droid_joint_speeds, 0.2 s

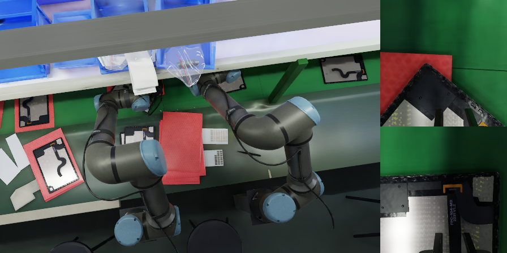R joints -66 -129 -85 -59 90 -70, 681 -152 27, -2 0 -100, 100 7 -2, 21. L joints -87 -122 -99 -50 84 89, 626 170 24, -1 -13 -99, -100 -7 2, 23. Camera 114 41 1422, 22 -3 -97, -14 -99 0

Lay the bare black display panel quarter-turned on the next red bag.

[-0.27, 0.08, -0.13, 0.07, -0.02, -0.33, 0.75, -0.45, -0.17, 0.26, -0.07, 0.20, -0.48, 0.73]
